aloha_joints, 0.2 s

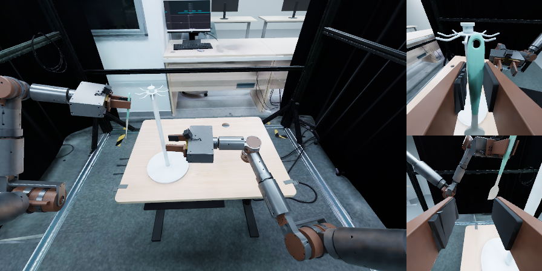R joints -62 105 93 -73 74 76 -79, 595 109 283, 1 100 1, 100 -1 0, 41. L joints -129 -71 84 -105 -79 89 30, 684 261 388, 25 -92 -29, -97 -26 0, 18. Torso joints 348. Base. Camera 150 -3 696, 76 0 -65, 0 -100 -1
[-2.259, -1.247, 1.463, -1.826, -1.376, 1.554, 0.530, 0.25, -1.082, 1.837, 1.632, -1.282, 1.299, 1.329, -1.378, 0.56, 0.348, 0.000, 0.000, 0.000]

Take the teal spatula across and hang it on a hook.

[-2.263, -1.250, 1.468, -1.816, -1.372, 1.550, 0.537, 0.00, -1.082, 1.837, 1.632, -1.282, 1.299, 1.329, -1.378, 0.56, 0.348, 0.000, 0.000, 0.000]
